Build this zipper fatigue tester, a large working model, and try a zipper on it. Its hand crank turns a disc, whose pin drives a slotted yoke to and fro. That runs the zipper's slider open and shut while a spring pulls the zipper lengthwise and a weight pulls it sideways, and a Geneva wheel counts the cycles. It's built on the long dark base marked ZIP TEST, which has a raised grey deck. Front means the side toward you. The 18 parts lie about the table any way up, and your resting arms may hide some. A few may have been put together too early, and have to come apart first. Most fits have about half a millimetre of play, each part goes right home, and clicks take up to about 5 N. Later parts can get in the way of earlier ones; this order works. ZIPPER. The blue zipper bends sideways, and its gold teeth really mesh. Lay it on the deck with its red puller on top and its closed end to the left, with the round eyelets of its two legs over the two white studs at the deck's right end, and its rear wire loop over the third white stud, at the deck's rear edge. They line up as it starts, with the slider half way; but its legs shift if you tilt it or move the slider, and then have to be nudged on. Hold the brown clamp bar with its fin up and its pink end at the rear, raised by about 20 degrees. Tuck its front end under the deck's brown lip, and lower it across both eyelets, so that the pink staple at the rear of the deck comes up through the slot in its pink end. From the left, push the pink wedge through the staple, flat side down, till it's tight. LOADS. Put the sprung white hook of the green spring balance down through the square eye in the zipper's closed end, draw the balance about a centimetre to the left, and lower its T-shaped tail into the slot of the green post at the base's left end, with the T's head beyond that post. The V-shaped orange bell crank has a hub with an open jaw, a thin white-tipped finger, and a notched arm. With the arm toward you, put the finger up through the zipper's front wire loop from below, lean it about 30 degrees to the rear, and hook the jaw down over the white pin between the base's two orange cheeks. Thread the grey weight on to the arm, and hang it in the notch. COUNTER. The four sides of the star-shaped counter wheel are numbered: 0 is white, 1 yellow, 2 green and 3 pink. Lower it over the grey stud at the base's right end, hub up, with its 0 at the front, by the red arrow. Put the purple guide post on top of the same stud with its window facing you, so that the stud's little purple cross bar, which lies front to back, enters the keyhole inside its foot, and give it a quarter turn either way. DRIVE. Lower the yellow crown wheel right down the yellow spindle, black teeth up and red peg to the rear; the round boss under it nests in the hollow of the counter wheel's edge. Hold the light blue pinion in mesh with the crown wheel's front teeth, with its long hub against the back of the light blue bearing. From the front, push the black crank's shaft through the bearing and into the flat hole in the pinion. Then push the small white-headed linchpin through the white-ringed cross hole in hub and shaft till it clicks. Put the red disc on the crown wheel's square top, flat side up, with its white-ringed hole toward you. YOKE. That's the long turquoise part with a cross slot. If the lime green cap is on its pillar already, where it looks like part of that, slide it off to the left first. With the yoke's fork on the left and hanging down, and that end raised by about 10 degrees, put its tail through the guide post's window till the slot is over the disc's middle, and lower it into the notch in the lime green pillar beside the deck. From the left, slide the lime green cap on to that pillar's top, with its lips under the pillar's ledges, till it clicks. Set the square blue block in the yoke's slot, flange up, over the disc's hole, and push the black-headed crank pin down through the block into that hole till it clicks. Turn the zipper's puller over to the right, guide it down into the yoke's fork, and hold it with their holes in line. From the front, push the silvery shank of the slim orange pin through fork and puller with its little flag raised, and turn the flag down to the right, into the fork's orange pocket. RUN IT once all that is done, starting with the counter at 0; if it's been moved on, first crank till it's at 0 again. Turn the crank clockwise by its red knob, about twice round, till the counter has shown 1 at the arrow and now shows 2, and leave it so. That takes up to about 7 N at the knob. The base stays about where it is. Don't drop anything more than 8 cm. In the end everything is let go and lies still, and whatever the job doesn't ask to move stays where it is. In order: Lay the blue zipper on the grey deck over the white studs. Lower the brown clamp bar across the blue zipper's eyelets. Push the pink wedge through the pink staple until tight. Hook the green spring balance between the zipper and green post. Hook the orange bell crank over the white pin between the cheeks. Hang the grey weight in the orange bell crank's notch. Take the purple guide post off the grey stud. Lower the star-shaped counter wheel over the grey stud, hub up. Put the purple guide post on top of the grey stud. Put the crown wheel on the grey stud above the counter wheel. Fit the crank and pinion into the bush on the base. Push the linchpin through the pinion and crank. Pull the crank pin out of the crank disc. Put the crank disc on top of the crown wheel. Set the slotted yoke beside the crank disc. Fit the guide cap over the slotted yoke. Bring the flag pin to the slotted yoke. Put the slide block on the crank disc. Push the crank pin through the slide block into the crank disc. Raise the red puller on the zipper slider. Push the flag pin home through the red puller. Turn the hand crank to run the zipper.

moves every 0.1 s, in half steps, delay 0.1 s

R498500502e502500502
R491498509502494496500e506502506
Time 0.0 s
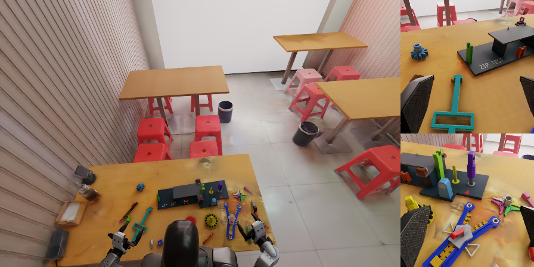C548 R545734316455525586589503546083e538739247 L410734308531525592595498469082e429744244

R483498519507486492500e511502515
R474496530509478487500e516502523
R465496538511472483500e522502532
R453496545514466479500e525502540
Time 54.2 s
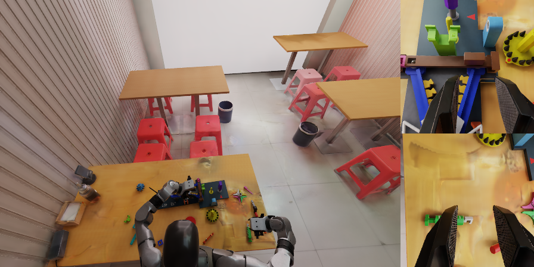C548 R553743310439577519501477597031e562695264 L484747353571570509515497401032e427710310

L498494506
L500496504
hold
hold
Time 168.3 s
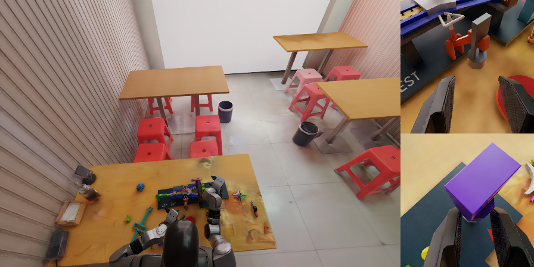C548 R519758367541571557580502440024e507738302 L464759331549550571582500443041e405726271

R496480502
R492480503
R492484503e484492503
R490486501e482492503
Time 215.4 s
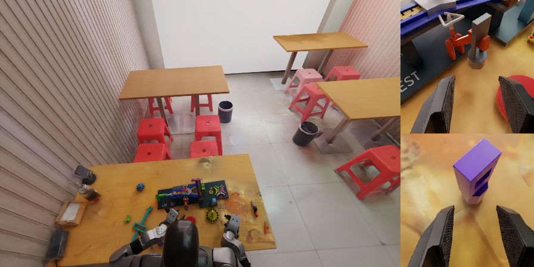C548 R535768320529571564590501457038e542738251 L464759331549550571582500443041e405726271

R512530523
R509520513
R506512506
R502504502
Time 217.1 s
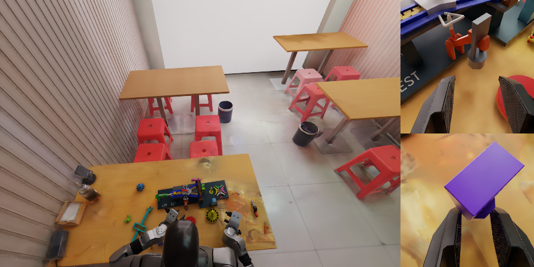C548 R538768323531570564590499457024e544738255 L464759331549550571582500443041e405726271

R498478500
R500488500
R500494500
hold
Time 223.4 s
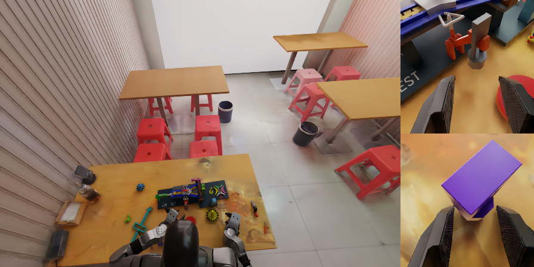C548 R537773323529571564591501457038e542739254 L464759331549550571582500443041e405726271

R500500502502500500473
R500500502502500500486
R502500500500500498488
R500500498500500500488
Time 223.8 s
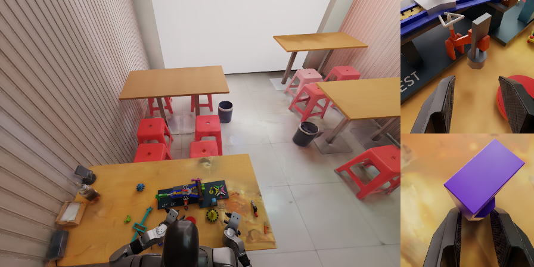C548 R537773324529570565591501458024e542739254 L464759331549550571582500443041e405726271

R500500498500500500488
R500492500
R500486500
R500470500
R498458502e525486516
R498456502e525486516
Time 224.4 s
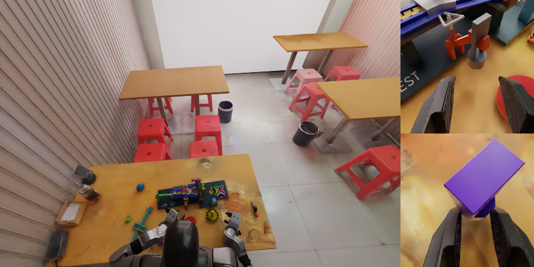C548 R538770323530570565590500457024e543738254 L464759331549550571582500443041e405726271

R496464500
R496478500
R498488500
R500496500
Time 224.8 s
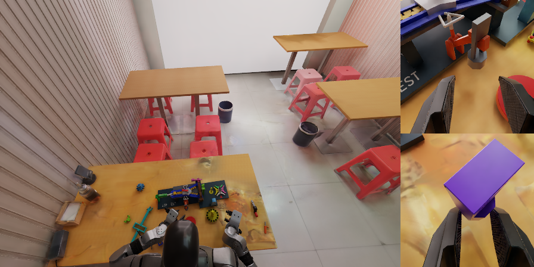C548 R537764323530570565591501457024e546737256 L464759331549550571582500443041e405726271

hold
hold
hold
hold
hold
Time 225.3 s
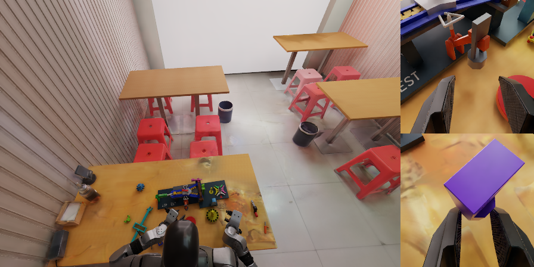C548 R537764324530570565591501458024e546737256 L464759331549550571582500443041e405726271

R498508500496500502490
R496518498492502505490
R498524496487502507490
R498526494487502507490
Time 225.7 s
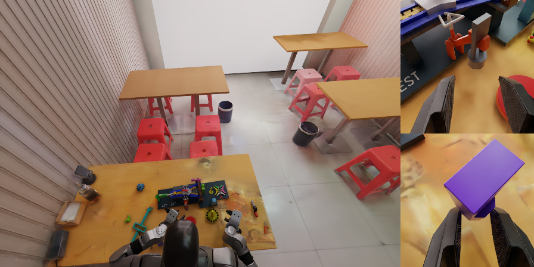C548 R537765324528572563590502457024e546737257 L464759331549550571582500443041e405726271

R498526496492502505490
R500526496
R500526498
R502524498
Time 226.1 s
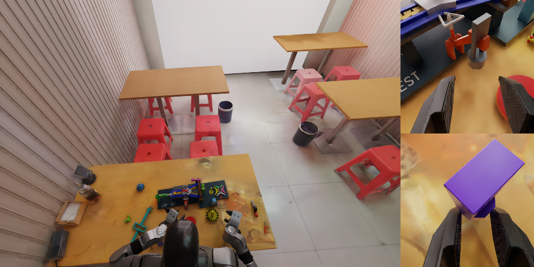C548 R537769323526576559590503457024e546737257 L464759331549550571582500443041e405726271

R502520500
R502516500
R502512500
R502512498
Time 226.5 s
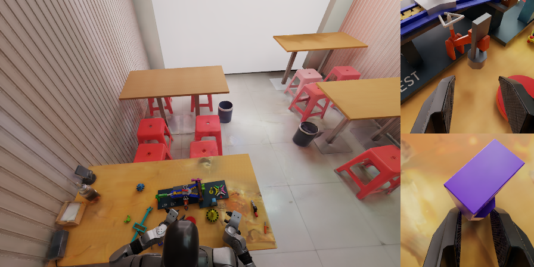C548 R537772323526576559590503457024e545738256 L464759331549550571582500443041e405726271

R502508498
R500508498
R500508496
R500508496
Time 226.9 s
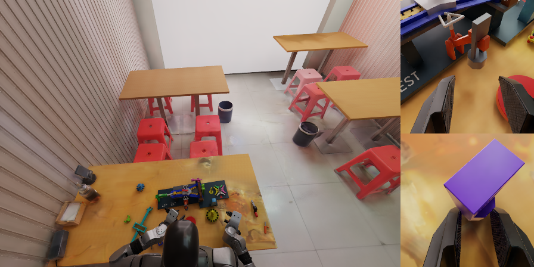C548 R537772323527575560590503456024e545738256 L464759331549550571582500443041e405726271

R500508496
R500508496
R500508496
R500506496
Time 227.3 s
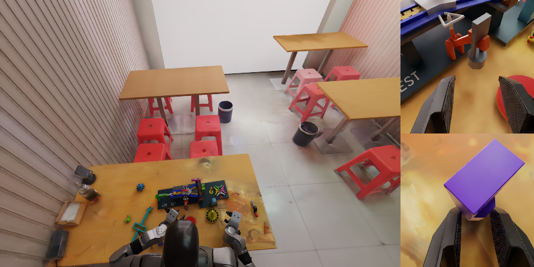C548 R537772323527575560590503456024e544738256 L464759331549550571582500443041e405726271

R498504498
R498500500500500500490
hold
hold
R498502498500500500515
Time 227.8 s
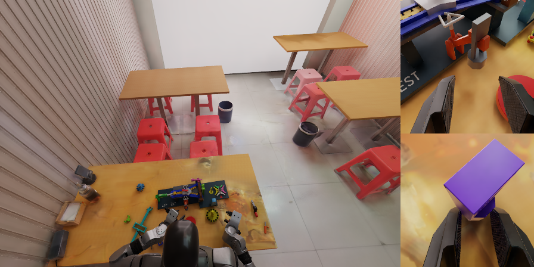C548 R537772323527575560590503456024e544738256 L464759331549550571582500443041e405726271

R498502498498500500515
R500500500500500500511
hold
hold
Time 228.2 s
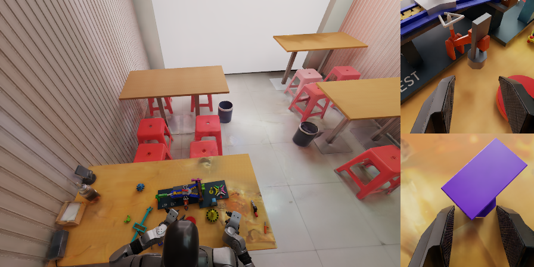C548 R537773323527576560590503456038e544738256 L464759331549550571582500443041e405726271

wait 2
R498490496
R497484490
R490472479
R484462473
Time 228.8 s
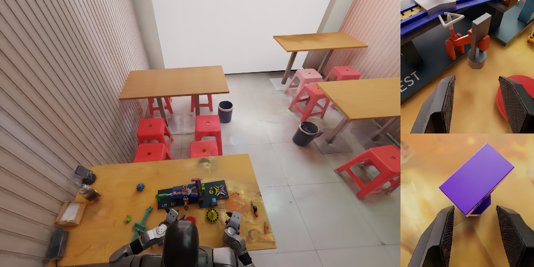C548 R537771322528575560590502456038e544738255 L464759331549550571582500443041e405726271

R482460473
R482462473
R487476483
R492488493
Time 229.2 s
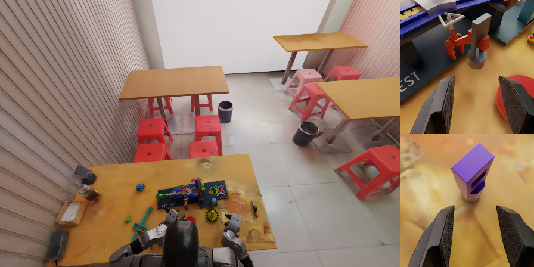C548 R534765317528575560590503456038e545736253 L464759331549550571582500443041e405726271

R496498498
hold
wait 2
R501514508504500494500
R505526518511500491500
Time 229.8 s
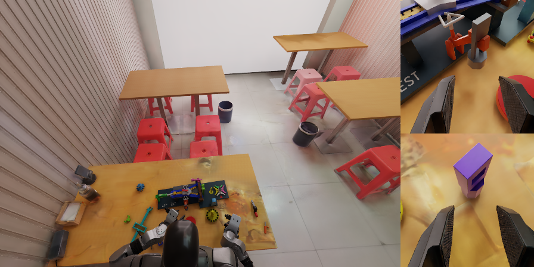C548 R534764317527575561590503456038e545736252 L464759331549550571582500443041e405726271

R514534525509500489500
R518534529505500492500
R516532527
R514530523
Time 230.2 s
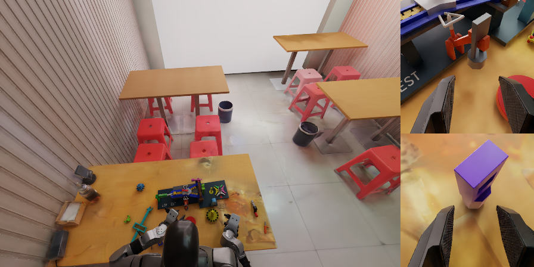C548 R536770321530571564590501456038e542738252 L464759331549550571582500443041e405726271

R509520513
R505508508
R502502504
hold
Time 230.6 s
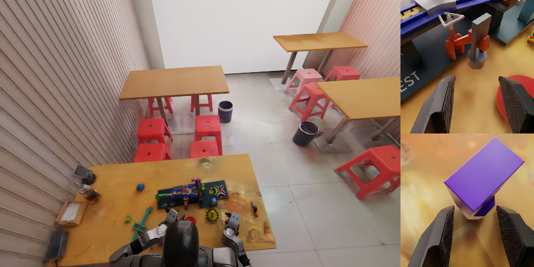C548 R537773323531571563590501456038e542739254 L464759331549550571582500443041e405726271

R502500502500500500473
R502500502502500500473
R500500502502500500486
R502500500500500500488
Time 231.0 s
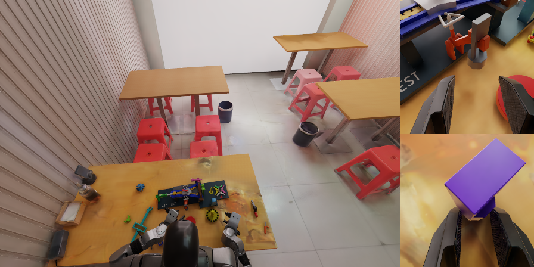C548 R537773323530571564590501456024e542739254 L464759331549550571582500443041e405726271

R500500500500500500488
R500500500500500500488
R500492500
R500486500
R500468500
R498456500
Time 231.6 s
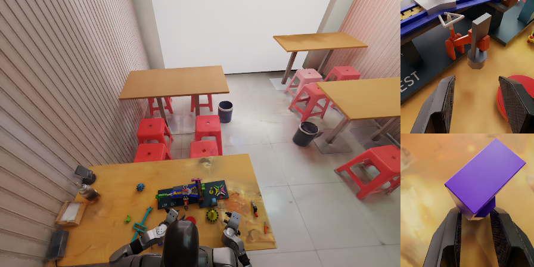C548 R537771324531571564590501455024e543739255 L464759331549550571582500443041e405726271

R496458500
R496464500e521488516
R498480500e517488509
R498490500
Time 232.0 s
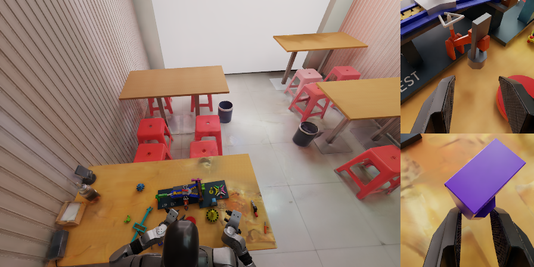C548 R537765324531570564590500456024e545738256 L464759331549550571582500443041e405726271

R498496500
hold
hold
hold
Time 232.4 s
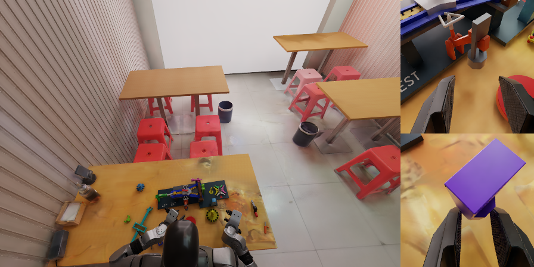C548 R537764324531571564590501456024e546737257 L464759331549550571582500443041e405726271

hold
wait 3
R496480498502504504490
R494462496503508508490
R503466510514524529490
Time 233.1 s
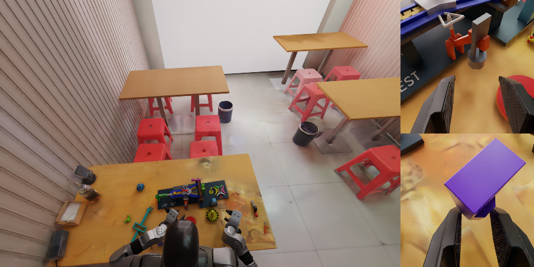C548 R537762324531570564589502455024e546737257 L464759331549550571582500443041e405726271

R516480527523540548490
R532496559537544543490
R540502581546540529490
R530492607548524504490
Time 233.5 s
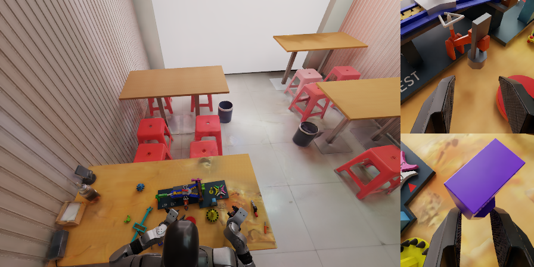C548 R539758331527567569574532440024e542741260 L464759331549550571582500443041e405726271

R511480621545508487490
R476468629532492476490
R455466625520486473490
R437462618506482474490
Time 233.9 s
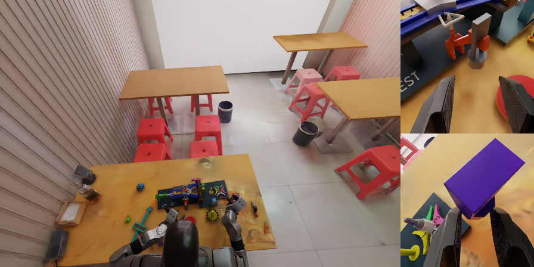C548 R538753353533545583573544448024e536745273 L464759331549550571582500443041e405726271

R434466607494484473490
R434472583476486476490
R439480566462492477490e468444612
R446496526449498486490
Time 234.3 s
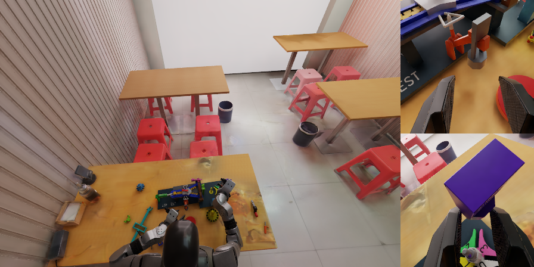C548 R527744372532542585583532453024e531741294 L464759331549550571582500443041e405726271

R452512494439502489490
R468522472446504494490
R476522468458502497490
R486522469470502500490
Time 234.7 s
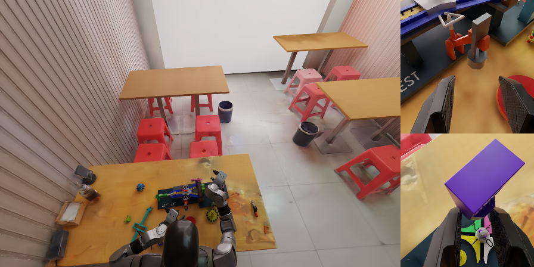C548 R519745372535565568583512446024e523733307 L464759331549550571582500443041e405726271

R496518474474504498490
R520522479480508493490
R509530485484504493490
R500528494492500495490
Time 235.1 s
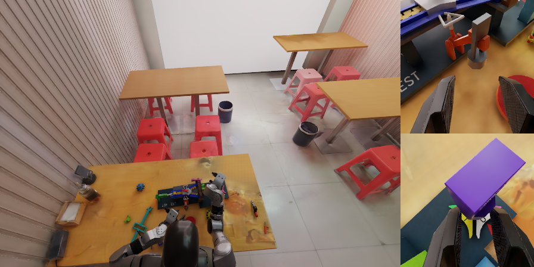C548 R519750367536576555581505441024e510734307 L464759331549550571582500443041e405726271

R488526503496494496490e480504493
R485510507502494496490e480500497
R487498507502494496490
R492494505500494496490
